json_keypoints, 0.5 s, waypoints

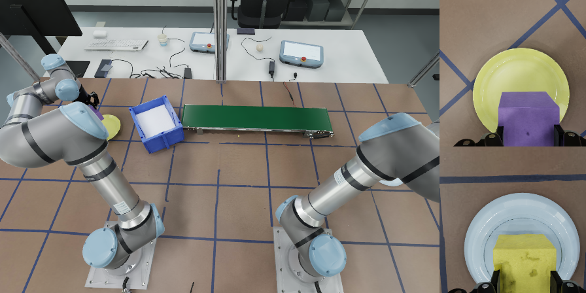R 422 -836 87, 0 0 -100, 0 100 0, 50. L 621 638 144, 0 0 -100, 77 -64 0, 50. Camera -93 -31 1028, 52 2 -85, 3 -100 -1
{"right": {"points": [421.4, -836.5, 207.2, 421.5, -871.3, 87.2, 421.7, -801.3, 87.3]}, "left": {"points": [620.3, 638.7, 264.1, 647.4, 616.0, 144.2, 593.8, 660.9, 144.1]}}

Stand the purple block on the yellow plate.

{"right": {"points": [426.7, -834.3, 193.6, 426.9, -848.9, 73.5, 426.9, -819.1, 73.6]}, "left": {"points": [618.9, 638.9, 225.3, 630.2, 629.2, 105.3, 607.7, 648.1, 105.3]}}
